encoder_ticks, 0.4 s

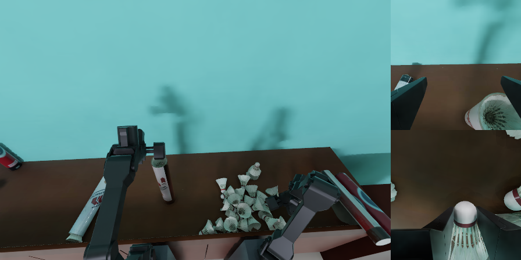R joints -40 120 45 -3 -9 126, 265 -419 47, 26 -2 -96, -25 97 -8, 25. L joints 1 69 74 -44 -1 1, 351 237 443, 77 3 -64, 1 -100 -2, 86. Camera -89 48 983, 70 -3 -71, -5 -100 -1
1588,3412,2558,2018,1942,3476,25,2054,2836,2888,1547,2040,2059,86

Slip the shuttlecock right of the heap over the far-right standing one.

1608,3372,2548,2027,2001,3396,22,2054,2836,2888,1547,2040,2059,86
